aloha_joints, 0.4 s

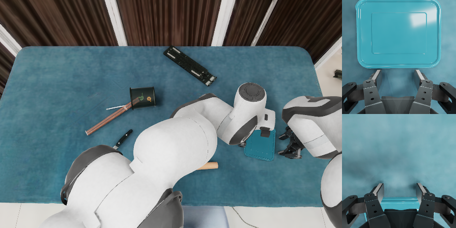R joints -12 27 -14 -131 37 149 2, 454 -461 17, 4 20 -98, -97 25 1, 53. L joints -35 55 -15 -82 2 141 16, 496 -310 17, -5 -20 -98, -97 26 0, 53. Camera 212 -21 868, 41 -1 -91, -2 -100 0
[-0.605, 0.954, -0.256, -1.424, 0.042, 2.463, 0.271, 0.63, -0.204, 0.469, -0.247, -2.285, 0.643, 2.605, 0.037, 0.63]

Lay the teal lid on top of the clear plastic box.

[-0.628, 0.971, -0.254, -1.384, 0.039, 2.437, 0.248, 0.63, -0.203, 0.474, -0.231, -2.283, 0.658, 2.616, 0.029, 0.63]
